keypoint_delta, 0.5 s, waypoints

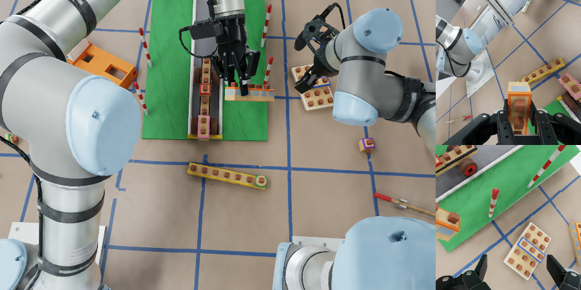R 247 715 510, -11 92 38, 64 -23 73, 87. L 58 676 429, 16 65 -74, -71 60 37, 32. Camera 900, 1 92 39, 100 -1 0

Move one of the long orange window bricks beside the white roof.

R543556598493499468567539382 L616538370530549625487601642
